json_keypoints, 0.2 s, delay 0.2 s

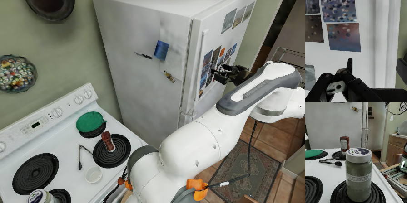R 566 -19 554, 59 79 -16, -80 60 0, 71. Camera -123 -14 965, 65 30 -70, 40 -91 -2
{"arm": {"points": [494.9, -113.5, 572.9, 602.6, -46.3, 553.4, 529.7, 8.6, 553.7]}}

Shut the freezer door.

{"arm": {"points": [495.1, -117.8, 573.2, 609.3, -55.3, 553.9, 523.1, 9.4, 554.5]}}
